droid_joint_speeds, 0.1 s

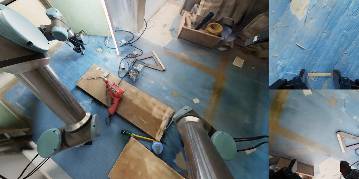R joints 44 -126 111 -94 -69 -40, 375 -446 413, 46 3 -89, 3 100 5, 87. L joints -69 -133 -79 -58 90 -67, 723 520 16, 0 0 -100, -100 3 0, 61. Camera 112 1 646, 33 1 -95, 1 -100 -1

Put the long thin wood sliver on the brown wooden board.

[0.00, 0.00, 0.00, 0.00, 0.00, 0.00, 0.00, 0.00, 0.00, 0.00, 0.00, 0.00, 0.00, 0.30]
